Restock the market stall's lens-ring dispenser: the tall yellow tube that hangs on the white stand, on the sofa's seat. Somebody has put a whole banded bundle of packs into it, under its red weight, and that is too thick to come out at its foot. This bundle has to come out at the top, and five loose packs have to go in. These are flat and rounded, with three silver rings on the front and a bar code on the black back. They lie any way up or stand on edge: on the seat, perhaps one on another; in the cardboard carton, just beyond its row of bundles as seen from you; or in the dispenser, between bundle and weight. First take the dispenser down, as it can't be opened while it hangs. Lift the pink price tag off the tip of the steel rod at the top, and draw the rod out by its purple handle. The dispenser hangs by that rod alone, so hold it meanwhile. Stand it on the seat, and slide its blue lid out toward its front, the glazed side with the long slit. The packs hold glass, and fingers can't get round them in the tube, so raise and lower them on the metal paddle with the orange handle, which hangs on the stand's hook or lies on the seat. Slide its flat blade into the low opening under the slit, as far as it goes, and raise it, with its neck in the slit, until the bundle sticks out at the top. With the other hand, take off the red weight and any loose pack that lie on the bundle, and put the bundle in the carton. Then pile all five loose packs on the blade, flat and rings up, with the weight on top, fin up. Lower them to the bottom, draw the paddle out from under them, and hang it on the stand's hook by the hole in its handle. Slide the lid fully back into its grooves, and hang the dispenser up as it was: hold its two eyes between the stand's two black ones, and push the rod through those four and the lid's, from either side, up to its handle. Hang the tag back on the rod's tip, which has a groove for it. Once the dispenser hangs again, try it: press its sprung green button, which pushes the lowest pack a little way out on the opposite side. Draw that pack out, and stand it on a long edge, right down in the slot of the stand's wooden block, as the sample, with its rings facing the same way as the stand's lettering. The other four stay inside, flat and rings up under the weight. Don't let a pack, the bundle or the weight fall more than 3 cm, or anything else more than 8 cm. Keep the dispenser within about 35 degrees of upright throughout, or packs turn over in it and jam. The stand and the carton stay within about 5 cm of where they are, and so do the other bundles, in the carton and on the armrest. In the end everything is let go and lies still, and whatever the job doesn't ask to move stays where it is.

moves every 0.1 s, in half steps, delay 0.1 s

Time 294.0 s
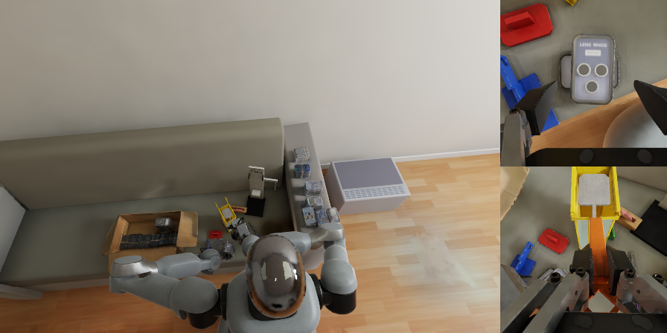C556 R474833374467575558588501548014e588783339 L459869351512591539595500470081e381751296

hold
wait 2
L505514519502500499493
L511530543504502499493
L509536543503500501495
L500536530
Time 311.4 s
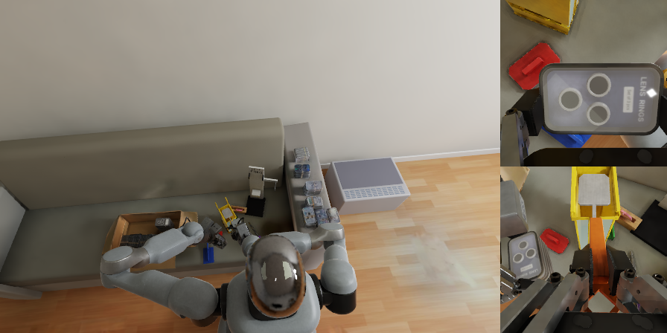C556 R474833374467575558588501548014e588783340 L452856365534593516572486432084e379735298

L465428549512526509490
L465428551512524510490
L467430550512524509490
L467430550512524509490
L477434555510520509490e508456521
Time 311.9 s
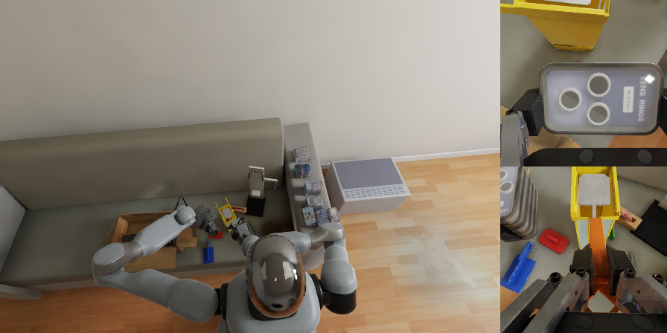C556 R474833374467575558588501548014e588783340 L443837377530594518553499415084e379726300

L493438556506518511490e514454538
L528462547498506511490
L553486540489494510490
L542500521491498503490
L509502512e512488521
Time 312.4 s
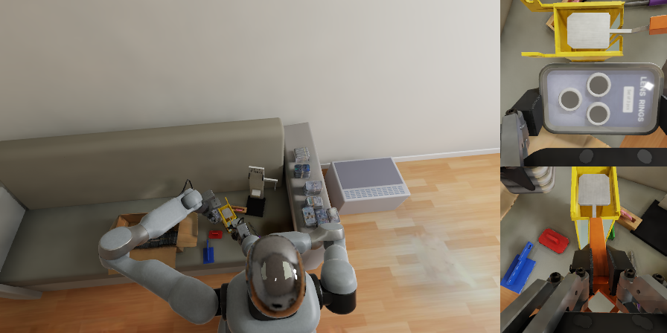C556 R474833374467575558588501548014e588783340 L451828388525596514549500413084e383719310

L492506501e504490505
hold
hold
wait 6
L524506513
L546510528
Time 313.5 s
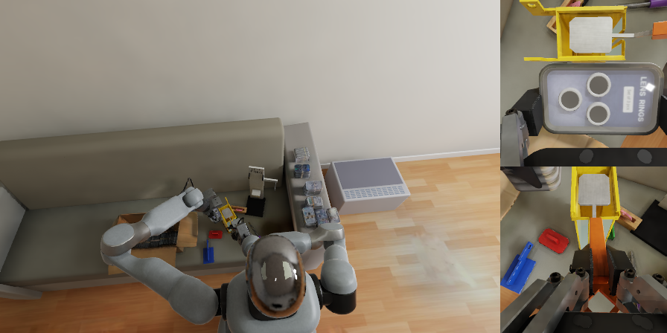C556 R474833374467575558588501548014e588783340 L451830389524596514550500413084e386718315

L559510534
L554510538e545484560
L540520528e543480554
L518528521501500504490
L503534509
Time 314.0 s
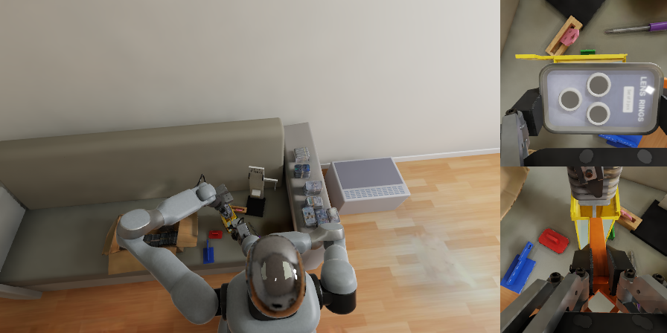C556 R474833374467575558588501548014e588783340 L463834397524596514549500413084e395717327

L503534501
L497526499e519482518
L497520499e523470522
L495506504
L495500504
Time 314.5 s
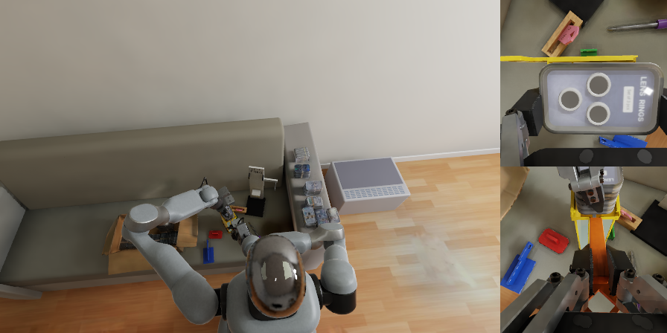C556 R474833374467575558588501548014e588783340 L464840396524596513549500413084e399716331

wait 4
L500500500
L500502500
L500502500500500500514e509484507
L500502500500500500509e509484507
L498500501501500502507
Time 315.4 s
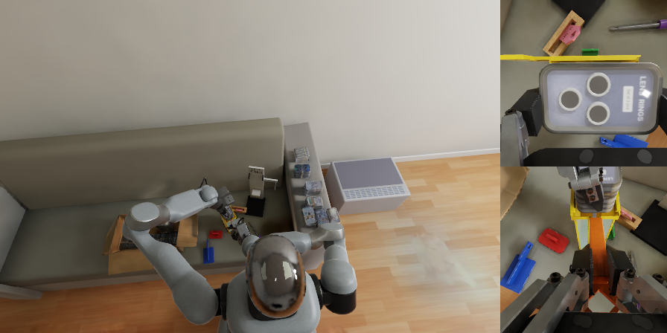C556 R474833374467575558588501548014e588783339 L464840397524596514549500413092e399714332

hold
hold
L503502497
hold
hold
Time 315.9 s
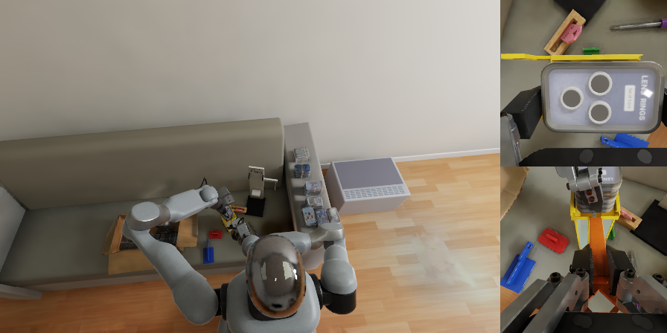C556 R474833374467575558588501548014e588783339 L464840397523596514550500413092e400714332

hold
hold
R500506500
R500512500
R499518498 Le516476509
R501520497502500499490 Le522468513
